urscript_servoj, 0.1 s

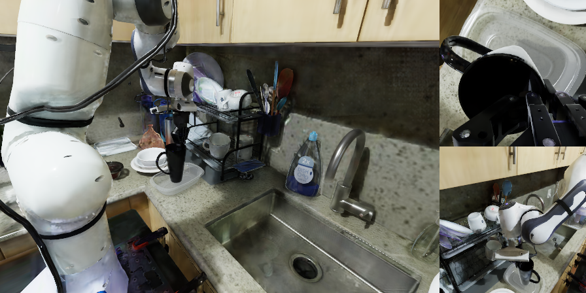R joints 6 18 31 -119 -10 127 101, 441 324 317, -13 -5 -99, 86 50 -14, 7. Camera -11 -401 705, 63 66 -41, 74 -68 3
servoj([0.0964, 0.3122, 0.5434, -2.0843, -0.1680, 2.2192, 1.7650])
rq_move(233)

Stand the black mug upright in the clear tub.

servoj([0.1131, 0.3390, 0.5266, -2.0948, -0.2074, 2.2808, 1.8021])
rq_move(255)
